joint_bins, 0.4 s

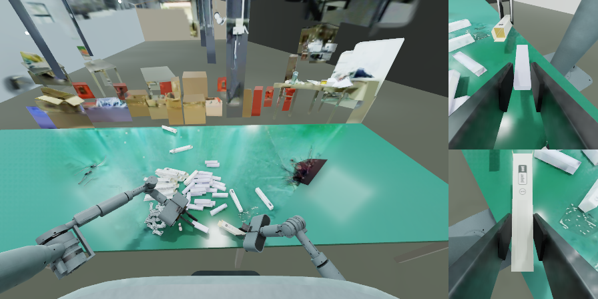R joints 108 -77 -118 -92 37 70 -37, 357 -77 54, 25 49 -84, 89 -46 0, 29. L joints -123 -71 139 -58 -97 75 108, 412 174 61, -35 -78 -52, -91 41 0, 23. Base. Camera 71 1 880, 76 0 -65, 0 -100 -1

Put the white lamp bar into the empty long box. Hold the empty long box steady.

138 133 129 135 145 129 112 76 129 133 130 116 129 125 120 62 128 128 128
